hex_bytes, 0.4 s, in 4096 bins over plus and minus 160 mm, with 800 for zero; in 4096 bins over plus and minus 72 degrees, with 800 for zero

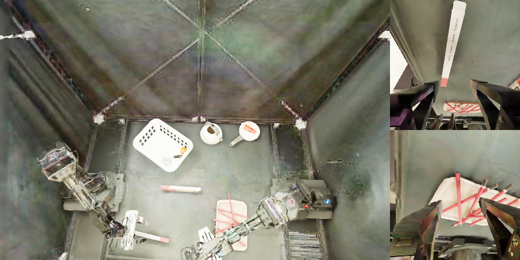R 96 1164 8, 28 95 14, -40 -1 92, 50. L -222 1138 52, 44 90 -3, 2 3 100, 49. Camera 1234, 0 90 44, 100 0 0

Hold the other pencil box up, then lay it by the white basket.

80080080080080080009D82A7A37FA8377EB88C0A0
